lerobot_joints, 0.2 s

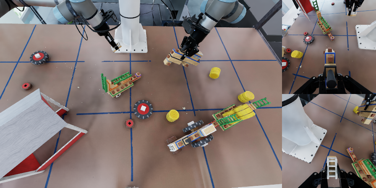R joints 10 -78 122 -65 97 -28, 205 -94 145, 3 42 -91, 91 36 20, 32. L joints -28 -81 -126 -131 -103 6, 321 301 179, 21 -35 -91, -98 -14 -17, 32. Camera 803 5 700, -42 7 -90, 6 100 5
{"right_j1.pos": 9.9, "right_j2.pos": -77.8, "right_j3.pos": 122.1, "right_j4.pos": -64.8, "right_j5.pos": 96.6, "right_j6.pos": -27.6, "right_grip.pos": 36, "left_j1.pos": -27.8, "left_j2.pos": -80.7, "left_j3.pos": -125.6, "left_j4.pos": -130.7, "left_j5.pos": -102.7, "left_j6.pos": 6.5, "left_grip.pos": 37}

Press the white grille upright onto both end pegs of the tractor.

{"right_j1.pos": 13.9, "right_j2.pos": -70.2, "right_j3.pos": 115.0, "right_j4.pos": -49.0, "right_j5.pos": 96.9, "right_j6.pos": -18.6, "right_grip.pos": 25, "left_j1.pos": -30.3, "left_j2.pos": -88.2, "left_j3.pos": -122.2, "left_j4.pos": -134.8, "left_j5.pos": -105.6, "left_j6.pos": 17.6, "left_grip.pos": 26}
